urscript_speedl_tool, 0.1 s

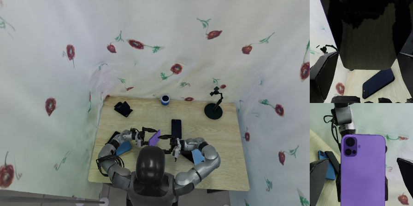R 39 990 289, -100 -7 -2, 4 -75 66, 81. L 16 1038 346, 100 -2 -7, -3 76 -65, 70. Camera 1206, 1 87 48, 100 -1 0

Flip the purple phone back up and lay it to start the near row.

speedl(in_tool([0.005, 0.004, 0.033, -0.05, 0.28, 0.02]), a=5) # right
rq_move(0) # right
speedl(in_tool([0.000, 0.000, 0.000, 0.00, 0.00, 0.00]), a=5) # left
rq_move(163) # left
